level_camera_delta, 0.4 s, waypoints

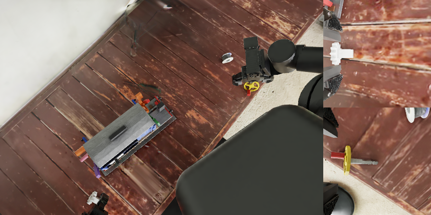R 407 886 361, 37 93 7, 93 -36 -5, 82. L -253 890 -147, -23 96 17, -59 0 -81, 45. Camera 953, 0 96 27, 100 0 0

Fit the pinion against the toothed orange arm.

R501500499500500500499 L492537506500500500501
